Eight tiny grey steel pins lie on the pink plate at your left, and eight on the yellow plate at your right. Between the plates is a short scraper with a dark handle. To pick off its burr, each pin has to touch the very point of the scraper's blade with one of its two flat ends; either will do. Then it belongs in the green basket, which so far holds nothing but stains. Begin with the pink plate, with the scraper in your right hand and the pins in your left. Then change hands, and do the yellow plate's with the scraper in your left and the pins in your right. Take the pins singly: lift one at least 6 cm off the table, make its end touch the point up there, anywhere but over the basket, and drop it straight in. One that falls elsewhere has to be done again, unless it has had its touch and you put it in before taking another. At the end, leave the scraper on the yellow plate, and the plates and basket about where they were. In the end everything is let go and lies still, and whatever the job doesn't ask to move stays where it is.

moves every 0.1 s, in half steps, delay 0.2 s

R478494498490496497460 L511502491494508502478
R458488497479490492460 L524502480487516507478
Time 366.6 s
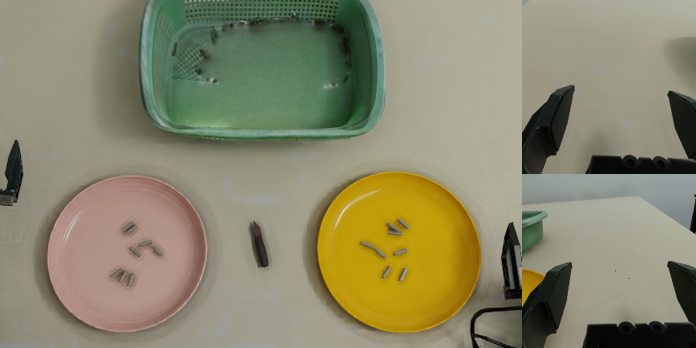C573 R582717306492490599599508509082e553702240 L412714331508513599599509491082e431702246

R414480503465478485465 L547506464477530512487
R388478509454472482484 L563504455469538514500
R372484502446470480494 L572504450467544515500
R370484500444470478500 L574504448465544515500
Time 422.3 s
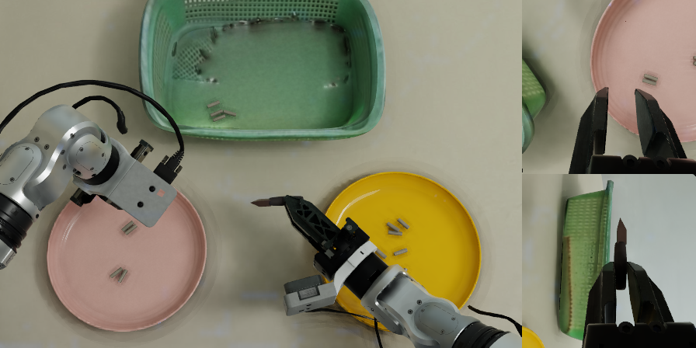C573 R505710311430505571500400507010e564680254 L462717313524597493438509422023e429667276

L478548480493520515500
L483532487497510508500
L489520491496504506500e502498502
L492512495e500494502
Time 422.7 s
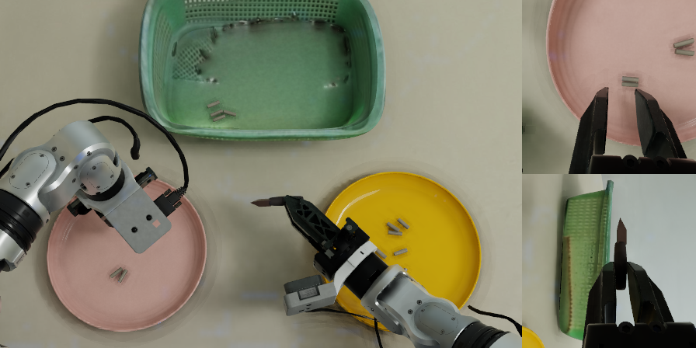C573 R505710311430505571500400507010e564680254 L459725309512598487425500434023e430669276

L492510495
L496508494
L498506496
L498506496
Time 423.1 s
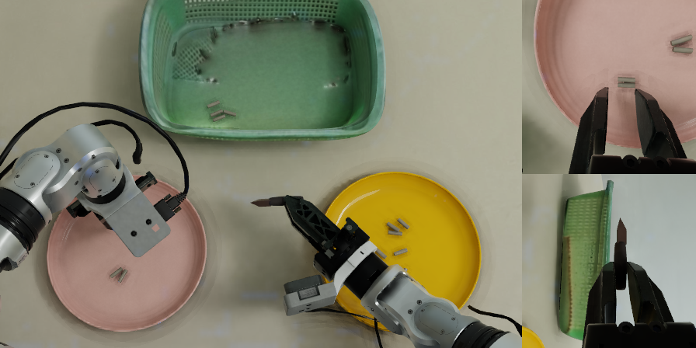C573 R505710311430505571500400507010e564680254 L458726309509599486424498435023e431669277

L498504496
L500504496
hold
hold
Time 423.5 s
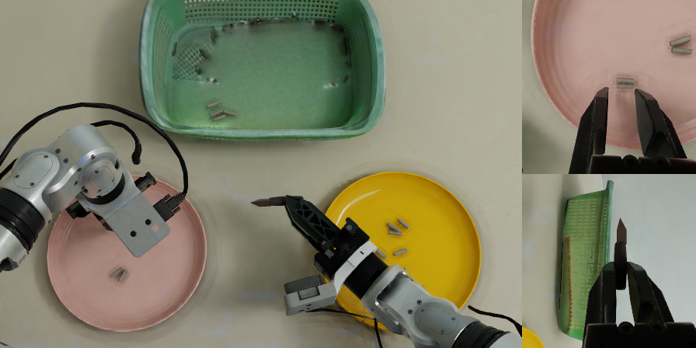C573 R505710311430505571500400507010e564680254 L458726308509599486424498435023e431669277

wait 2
L498510494498502502500
L497516490496504504500
L497518490496506506500
L496516496498506504500
L494516498
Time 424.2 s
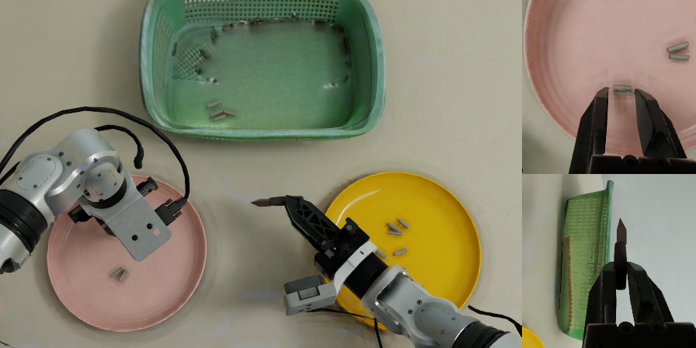C573 R505710311430505571500400507010e564680254 L458728307509598483424496436023e431670277

L494516500
L494514500
L496514500
L494510500
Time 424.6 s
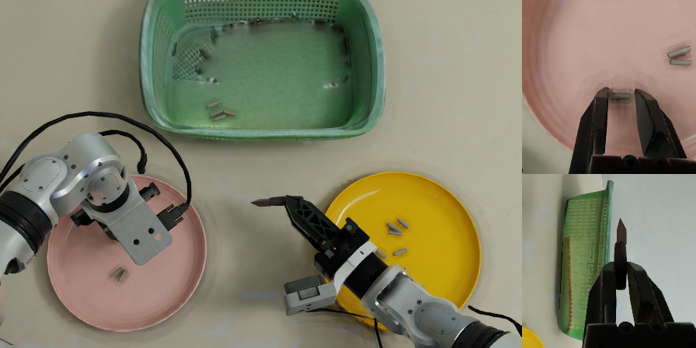C573 R505710311430505571500400507010e564680254 L458731306508598482423495437023e432671277

L496506500
L496506500502500504476e502492504
L496506500500500504476e502490504
L492508497498500504488
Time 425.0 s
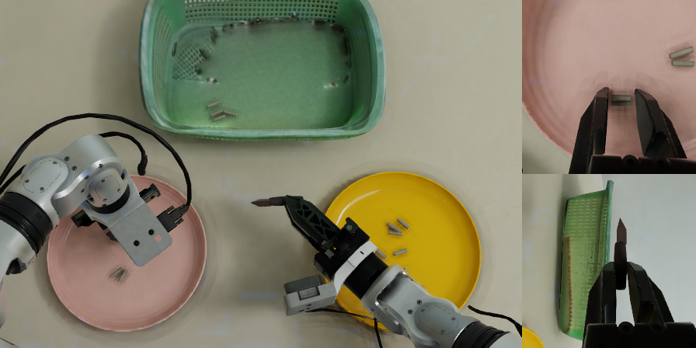C573 R505710311430505571500400507010e564680254 L458732306508598483422496437017e432671277

L498506496
L500506496
L500506496
L498506498
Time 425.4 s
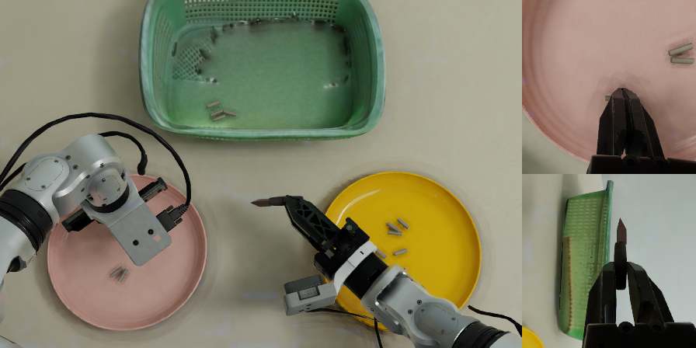C573 R505710311430505571500400507010e564680254 L457732307507598483422495437000e432670277

L498506498
L498506498
L500506496
L498494498
L498482500
L494468506504500498524
L493456513508500493524
L497464514508500493517
L505478510
L506488506
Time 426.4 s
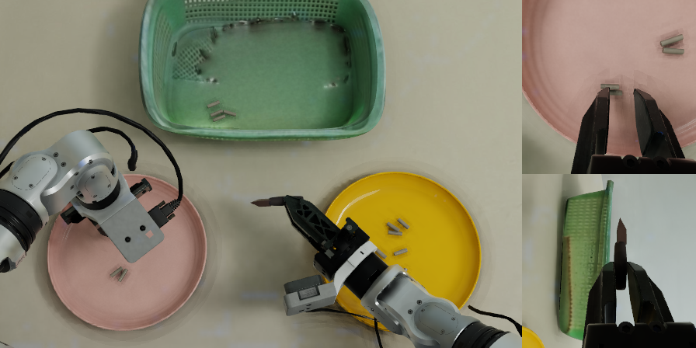C573 R505710311430505571500400507010e564680254 L456728307508598484423496436022e430668277

L504490506
L504490506
L502490506
L502494504
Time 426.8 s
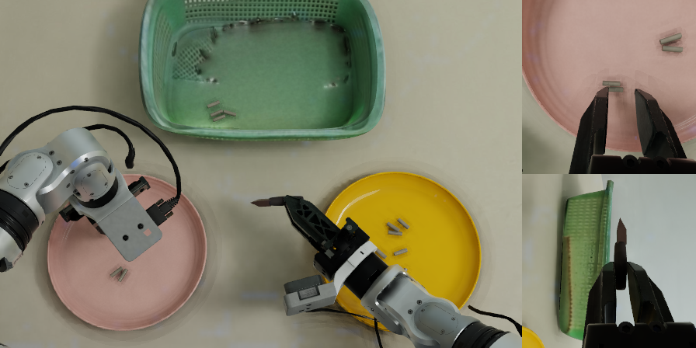C573 R505710311430505571500400507010e564680254 L456727307509598485423498436023e430668276

L500496502
hold
hold
hold
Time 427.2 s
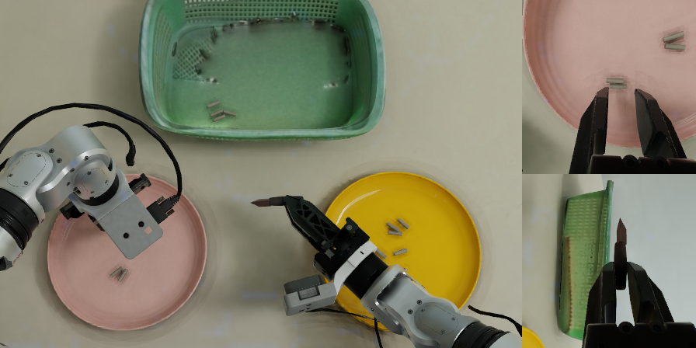C573 R505710311430505571500400507010e564680254 L456726308510599486423499436023e430667277

hold
L502510502496500504511
L504520504494500506511
L506524504494500506506
L498516502496498506500
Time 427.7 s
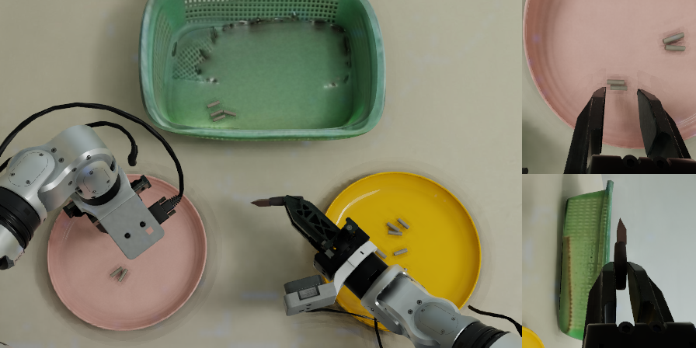C573 R505710311430505571500400507010e564680254 L457727308509598485422498437030e431667277

L494512498498500504490
L492512499500500504490
L494516498500500502494
L494522496
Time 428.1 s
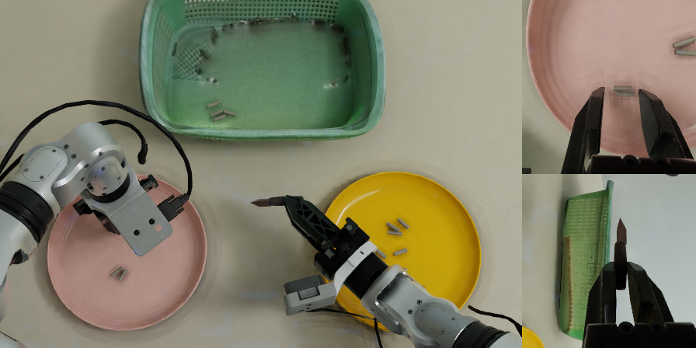C573 R505710311430505571500400507010e564680254 L458728309508598483423496437027e433669279

L494524496
L494522494
L494516494
L494512494
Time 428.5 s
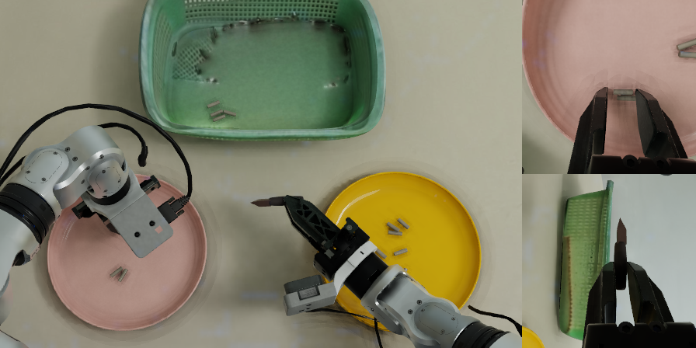C573 R505710311430505571500400507010e564680254 L458731309508598483423496437024e433670279

L494510496498500504476
L494510496498500504476
L494508496498500504484
L494508496498500502485
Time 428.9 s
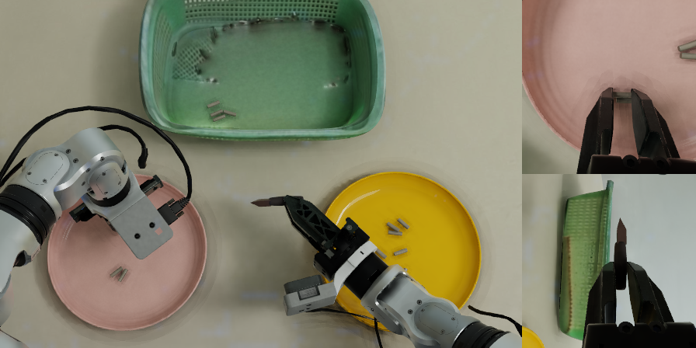C573 R505710311430505571500400507010e564680254 L458731308508598483423496437016e433670278

L496506496500500502485
L496506498
L496506496
L494506496
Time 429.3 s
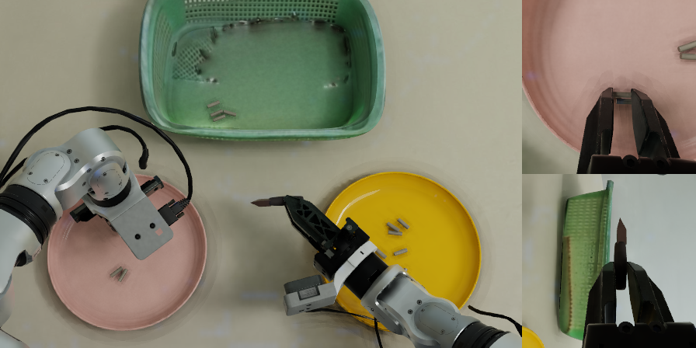C573 R505710311430505571500400507010e564680254 L458732308508598483422496437016e434670279

L496506496
L494506496
L494500496
L496492496
L499492492
L507492489
L513492489
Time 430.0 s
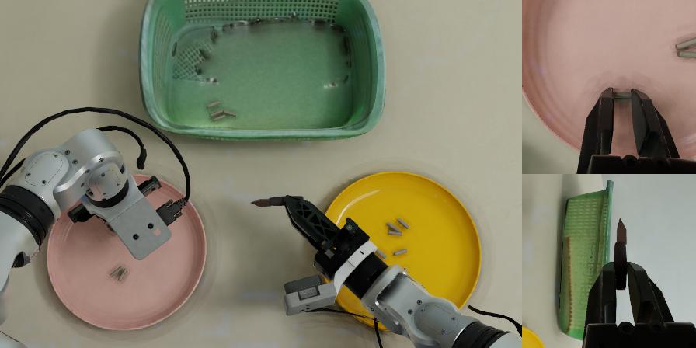C573 R505710311430505571500400507010e564680254 L457731308507598484423495437016e433670278

L509492493
L508496497
L506502500
L506502502
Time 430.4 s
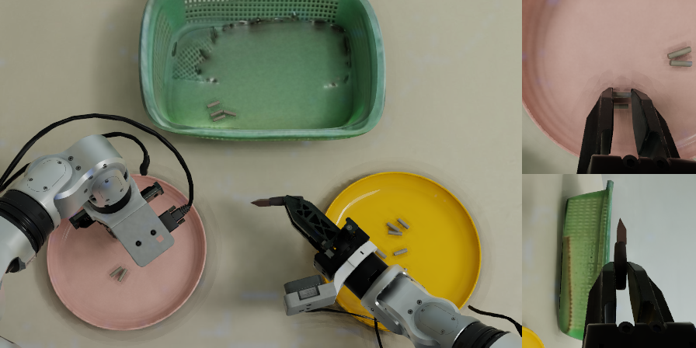C573 R505710311430505571500400507010e564680254 L458731306506598483423494437016e432669278

L506504500
L504504500500500500514
L502502500500500500507
hold
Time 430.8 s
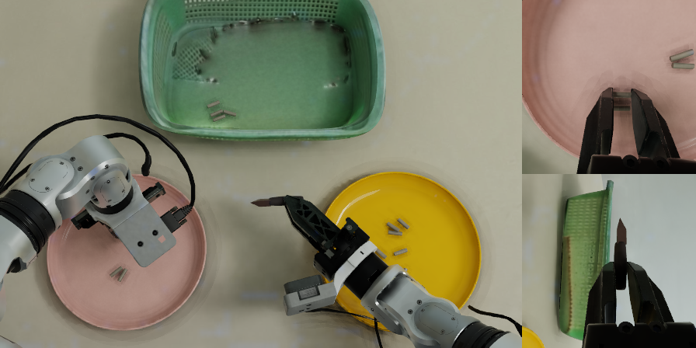C573 R505710311430505571500400507010e564680254 L458731306507598483423494437017e432670278

hold
hold
hold
L502490500
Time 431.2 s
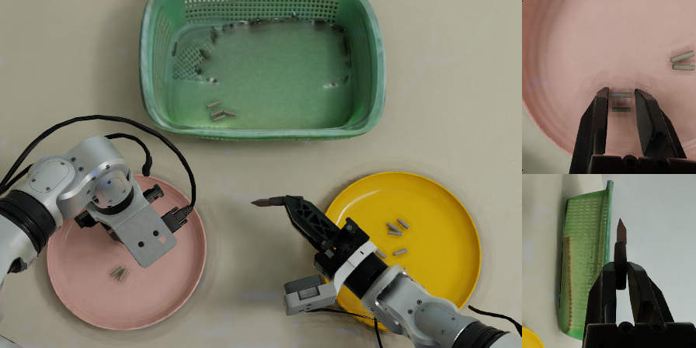C573 R505710311430505571500400507010e564680254 L459732306507598483423494437023e432670278

L500482500
L500476500500486494489
L502470502501470488489
L504476500500450480494
L506484498500440474500
L506492496498432470500
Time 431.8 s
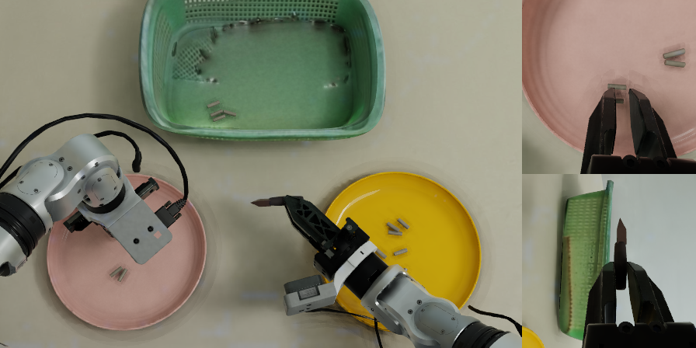C573 R505710311430505571500400507010e564680254 L457728306510598485430496429013e429668276

L508492499500428470500
L508492499500428470500
L506492500502428470500
L504490500502428470500
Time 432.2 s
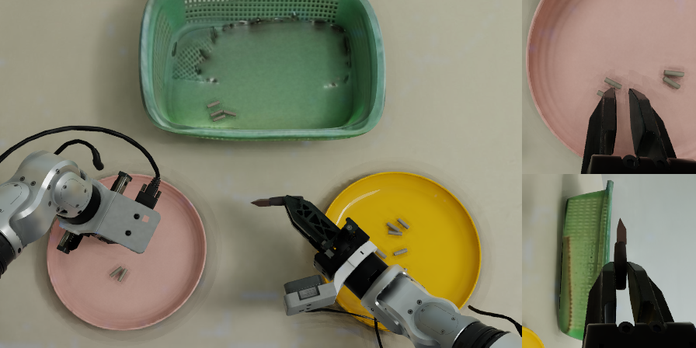C573 R505710311430505571500400507010e564680254 L456728305530595492464504407012e423667269

L504490502500426470500
L504490502500426470500
L504490502499428468500
L502490500500428470500
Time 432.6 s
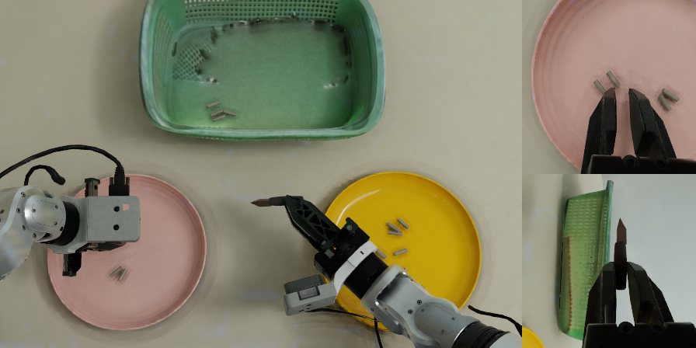C573 R505710311430505571500400507010e564680254 L455728304545589510508507401012e418666262

L502490502502428470500
L502490502500440474500
L504490502500452478500
L506490506501474486500
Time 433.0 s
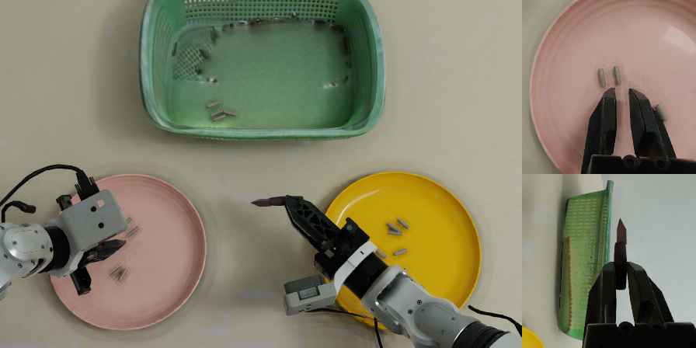C573 R505710311430505571500400507010e564680254 L454728304549582530550502413012e415665256

L504492502501488492500
L502494502
L502496500
hold
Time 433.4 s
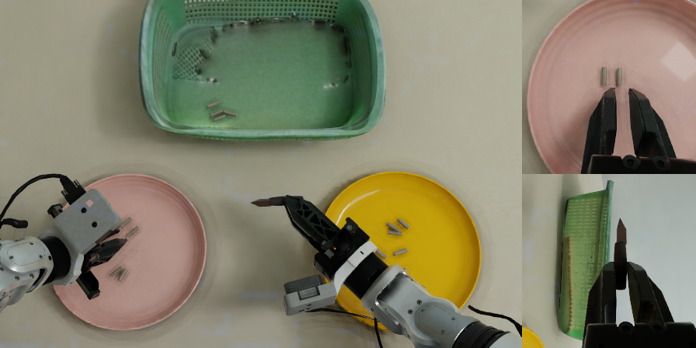C573 R505710311430505571500400507010e564680254 L454727304549578538563499422012e414664254

hold
hold
hold
hold
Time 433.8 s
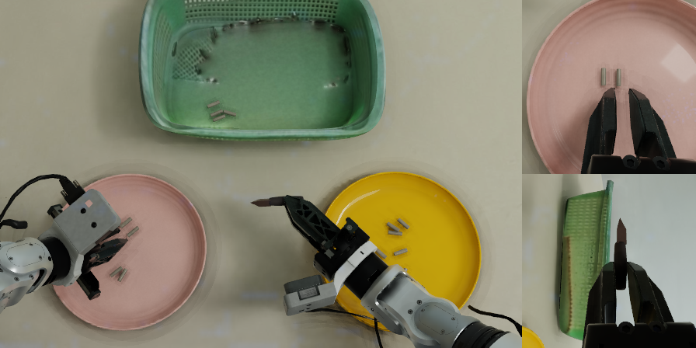C573 R505710311430505571500400507010e564680254 L455727304550578539563498422012e414664254

hold
L507506508500498500500
L513512513498496498500
L515516517
L509512515500494500500
L503512510
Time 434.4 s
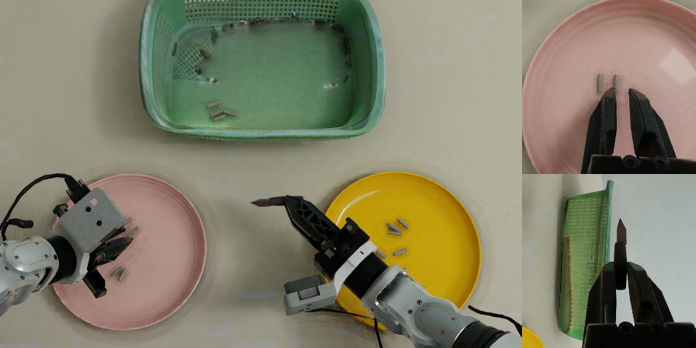C573 R505710311430505571500400507010e564680254 L456728305551577539564497423012e415666255

L500514504
L500516502
L500516498
L498516496
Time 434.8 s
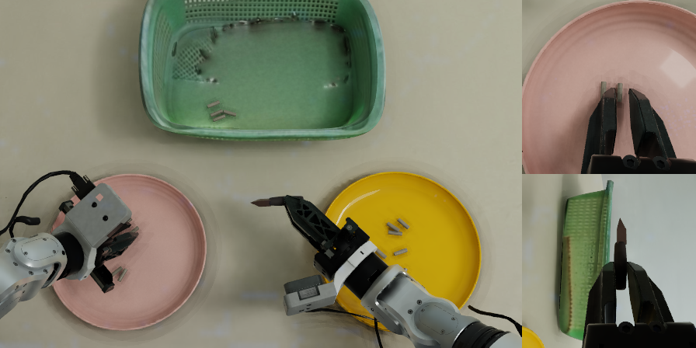C573 R505710311430505571500400507010e564680254 L457730306550577540566497425012e415668257

L498512496
L498508498
L498506500500502502487
L500506498500502502487
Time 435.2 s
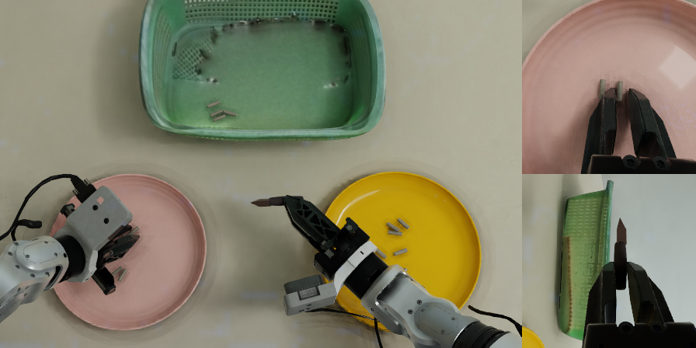C573 R505710311430505571500400507010e564680254 L457732306550577540566496425012e415669257

L500506498
L500506498
L500506496
L498504496
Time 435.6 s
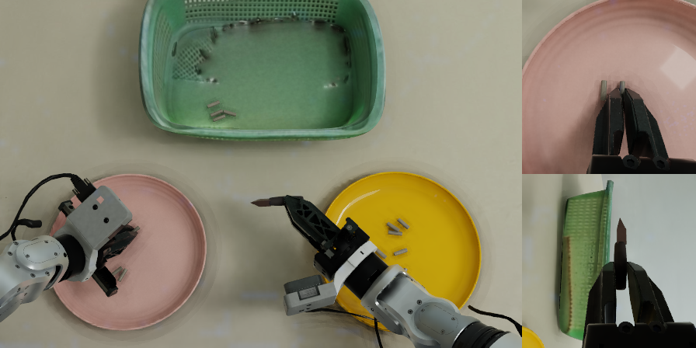C573 R505710311430505571500400507010e564680254 L457732306550576541566497425004e415669257

L498504496
L498504496
L498504498
L498504498
L500496500
L500488500
L504474500500502502496
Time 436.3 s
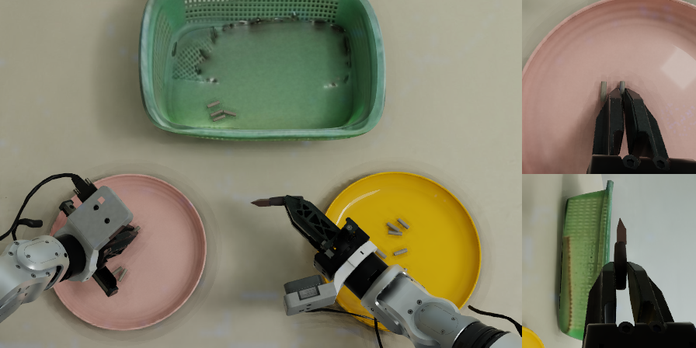C573 R505710311430505571500400507010e564680254 L457732306550576541565498424004e415669257

L510462503506506502496
L541444509527520508496
L565434513545534516496
L585430513560546525496
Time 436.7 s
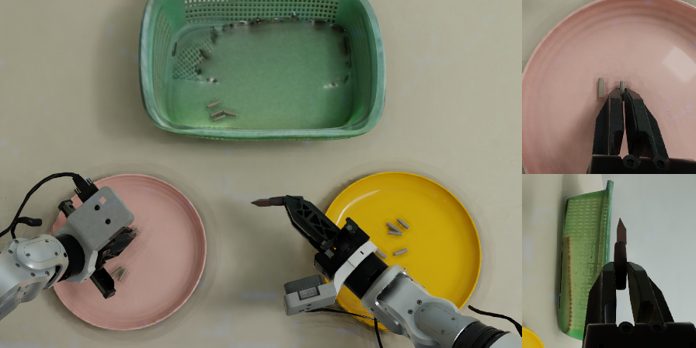C573 R505710311430505571500400507010e564680254 L458729306548578540563500423004e415667257

L591432513564548527496
L595434511564550527496
L591438509564548527496
L585446509556542526496
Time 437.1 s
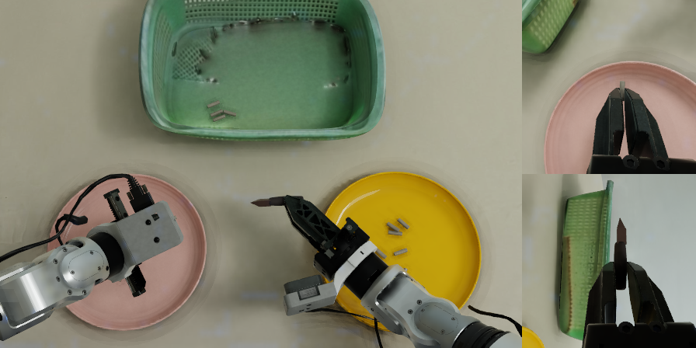C573 R505710311430505571500400507010e564680254 L472718307550570551539534414004e417667261

L581454508550536522496
L559470509531522514496
L541484509517510507496
L519490509506502502496
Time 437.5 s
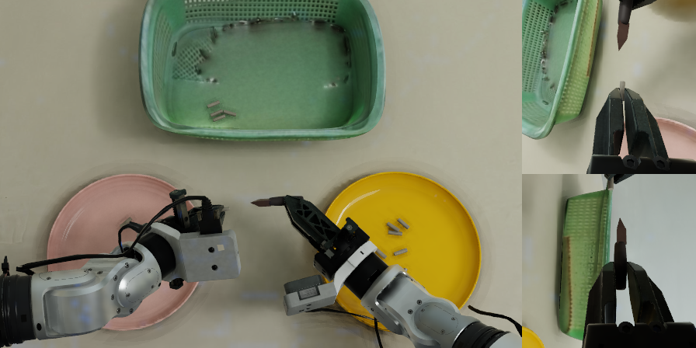C573 R505710311430505571500400507010e564680254 L488710308555561558512562423004e423669269

L511490507
L502490506
L504488504
L506488502
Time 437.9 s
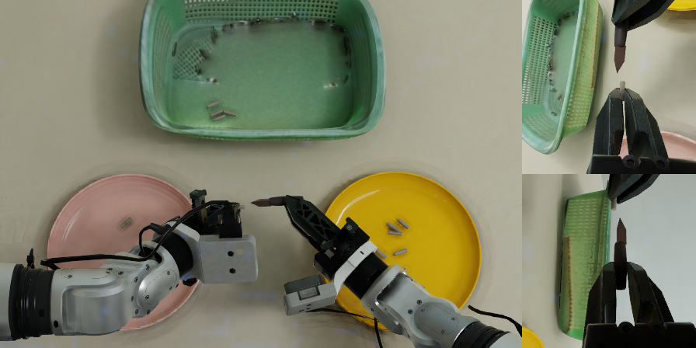C573 R505710311430505571500400507010e564680254 L491710309554561558508566425004e426671273

L506488502
L506490502
L504492502
L502494500
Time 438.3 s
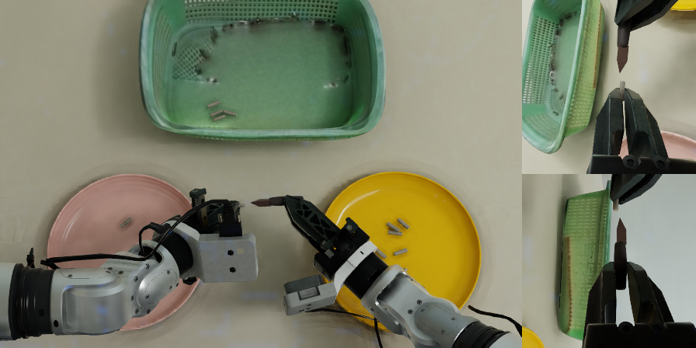C573 R505710311430505571500400507010e564680254 L491709309554560559508566425004e426670273

L502496500
hold
hold
hold
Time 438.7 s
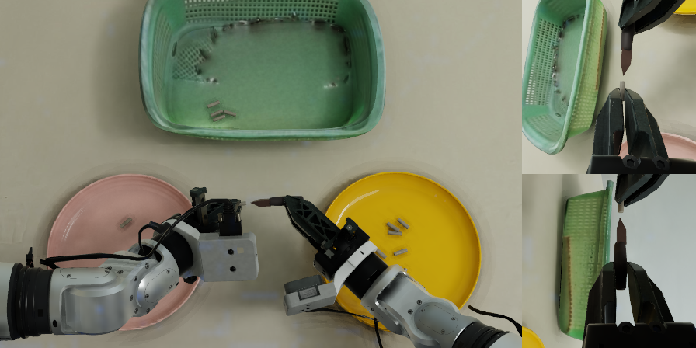C573 R505710311430505571500400507010e564680254 L491708310555559559508567426004e426670273

hold
R496498498
R494498496
R492500495
R494500496
R494502496
R494502496
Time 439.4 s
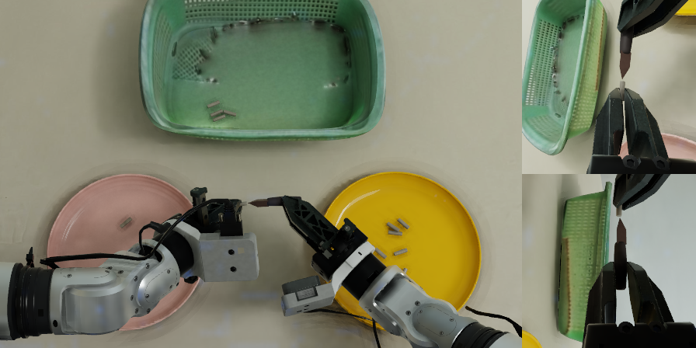C573 R505709311430505572500400507010e564680254 L491708309555559559508567426004e426670273

R494502498
R496502498
R496502496
R496502496
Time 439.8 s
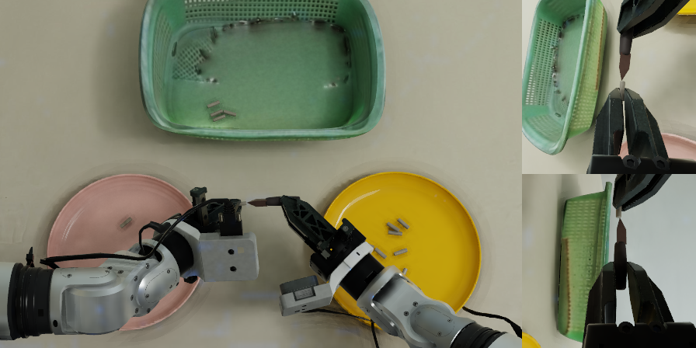C573 R504709311431505572500400507010e564680254 L491708310555559559508567426004e426670273

R496502496
R496502498
R498502498
hold
R504502500 L494500498
R510502503 L486500497
R510502503 L476496522
R510500505 L468496547
R508498505 L468496579498496500496
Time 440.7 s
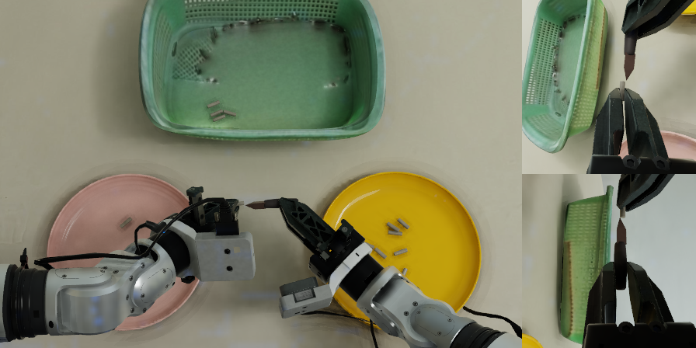C573 R504710310430505571500400508010e564680254 L490708310556559559509566426004e425669272

R508498505 L471492595494494498496
R508498505 L476496606483486493496
R508498505 L479498610475478490496
R506498504 L485504610461468483496
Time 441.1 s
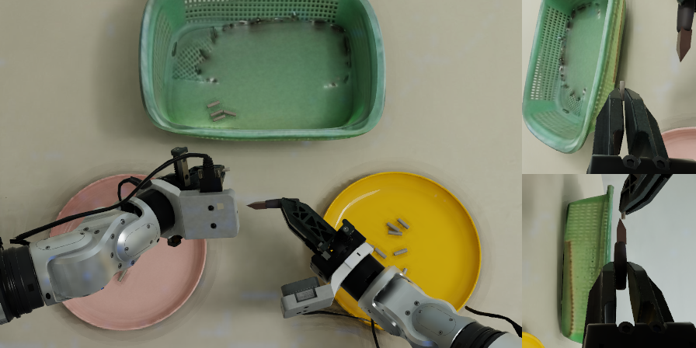C573 R504710310429505571500400508010e564680254 L486707322555561557510563423004e426668272

R504498504 L482510606450460480496
L483510588454462480496
L479508570463466485496
L479504542477478492514
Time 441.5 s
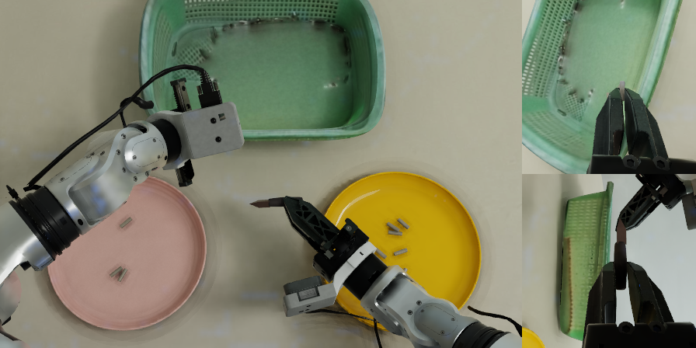C573 R505710311430505571500400507010e564680254 L486709339553568550527542413004e435669280

L486498521490488495510
L487494509498494498507
L494494504
L494496502
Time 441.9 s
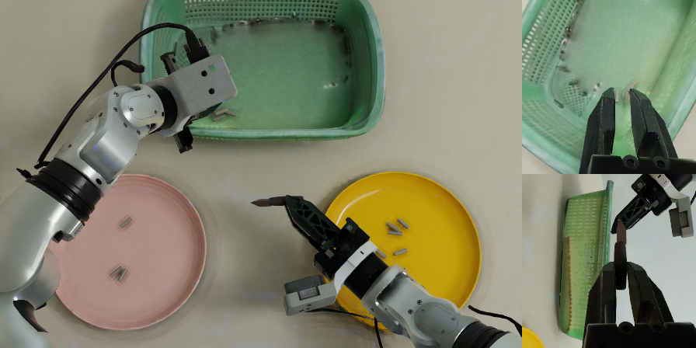C573 R505710311430505571500400507010e564680254 L484711345551572547539529413014e443669283

L494496502
L496496502
L498496502
hold
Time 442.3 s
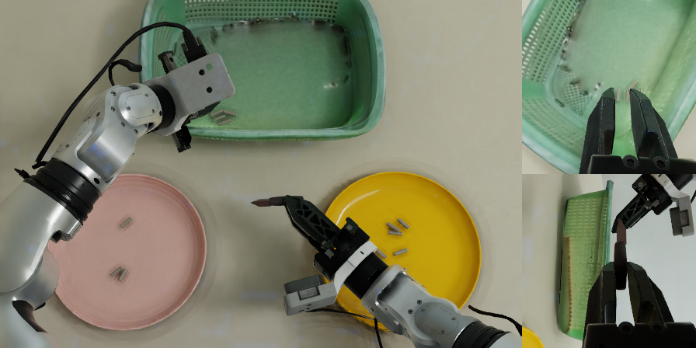C573 R505710311430505571500400507010e564680254 L484710346551572547540529413014e442669283

hold
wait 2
L485496483498498498500
L471494466496494498500
L453492436490490495500
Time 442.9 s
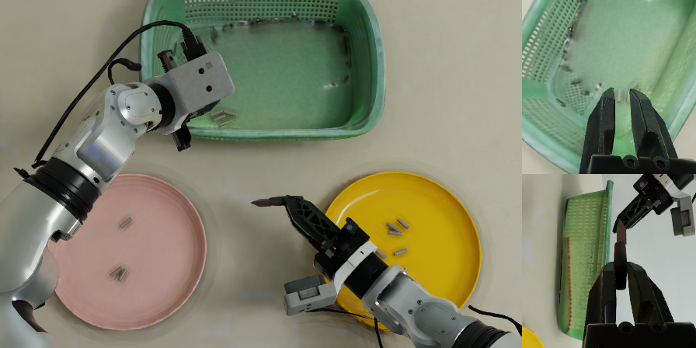C573 R505710311430505571500400507010e564680254 L483710346551572547540529413014e441669282

L447500410483490491500
L440506398481488489500
L448512396481488487500
L448524402481486487500
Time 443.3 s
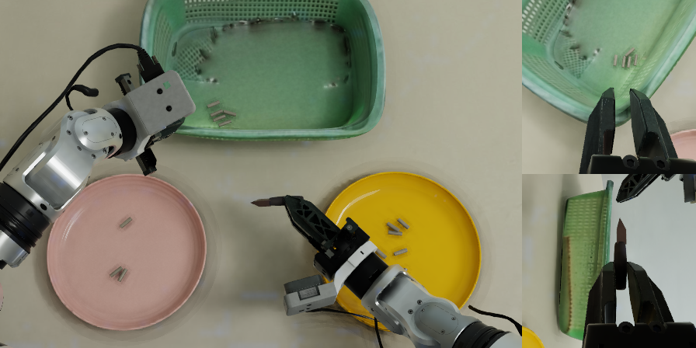C573 R505710311430505571500400507010e564680254 L471709336548574548548523416014e429667275

L448532406481486485500
L455542417483486485500
L462546429485486487500
L469550442487488489500
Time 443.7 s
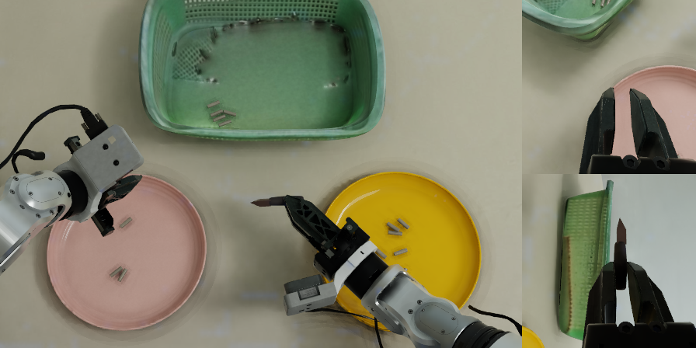C573 R505710311430505571500400507010e564680254 L459714319547577544558510419014e418665262

L470556448489488491500
L479552464491492493500
L488542477494496494500
L495526488
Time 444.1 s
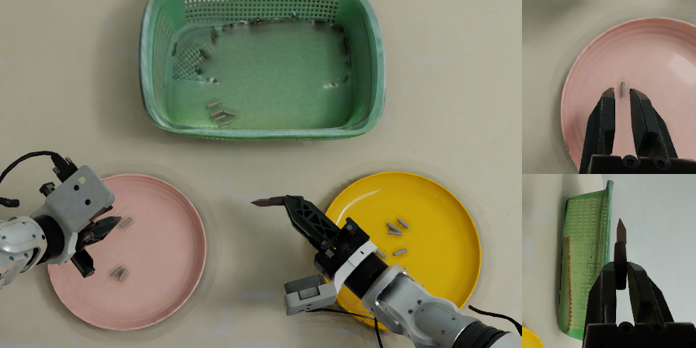C573 R505710311430505571500400507010e564680254 L453722309548577542565501424014e414664255

L495518488
L495512490
L495512490
L495512490
